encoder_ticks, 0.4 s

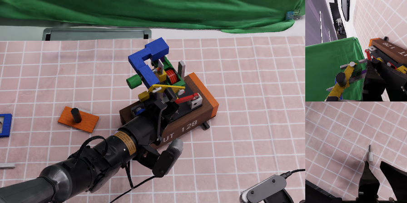R joints 21 72 -20 8 20 -14, 198 -201 37, 32 19 -93, 51 -86 0, 39. L joints -38 101 -50 9 -28 88, 382 -12 147, 69 -63 -36, -20 31 -93, 15. Camera -1 14 861, 49 1 -87, 3 -100 0
2292,2863,1825,2139,2280,1883,39,1615,3197,1480,2148,1731,3049,15

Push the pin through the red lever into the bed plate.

2297,2914,1840,2183,2203,1833,39,1615,3197,1480,2148,1731,3049,0
